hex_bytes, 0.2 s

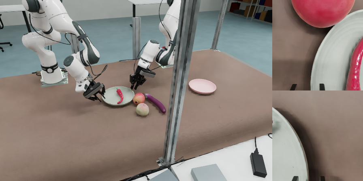R -229 734 1028, 40 89 23, -79 46 -41, 30. L -16 723 1147, -39 89 -22, -78 -45 -44, 31. Camera 775, 0 55 84, 100 0 0

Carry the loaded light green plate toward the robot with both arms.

80380583F800800800A9D8047FF845800800800A85
